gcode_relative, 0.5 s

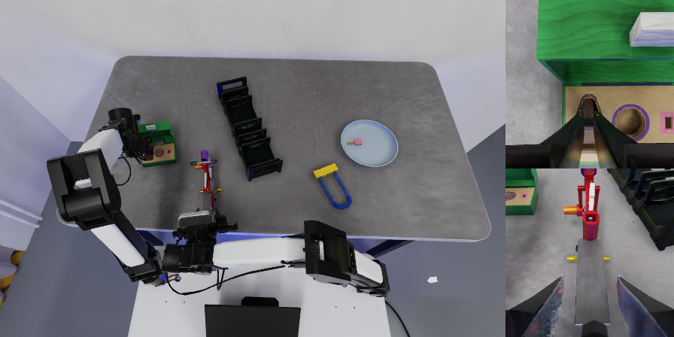R 162 158 107, 86 12 -50, 14 -99 0, 42. L 391 403 45, 38 8 -92, 20 -98 0, 8. Camera -87 15 852, 46 2 -89, 3 -100 -1

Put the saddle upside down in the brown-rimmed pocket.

T1 G91 G1 X0.0 Y0.0 Z0.0 A0.1 B0.0 C-0.1 S0.0
T2 G91 G1 X-0.7 Y-0.9 Z1.0 A0.0 B-0.2 C0.3 S31.7
